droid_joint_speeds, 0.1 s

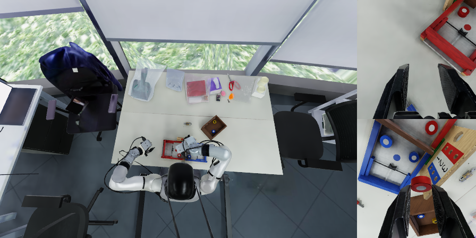R joints -128 -49 94 -28 43 57 62, 234 -52 149, 10 -5 -99, 87 49 7, 25. L joints -24 122 -58 -26 -75 -11 -26, 221 202 91, 45 -54 -71, -76 -65 1, 37. Camera 70 26 1122, 32 0 -95, 5 -100 1

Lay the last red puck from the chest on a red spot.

[0.31, 0.58, -0.26, 0.05, 0.27, 0.32, -0.56, 1.00, 0.00, 0.00, 0.00, 0.00, 0.00, 0.00, 0.00, 0.55]
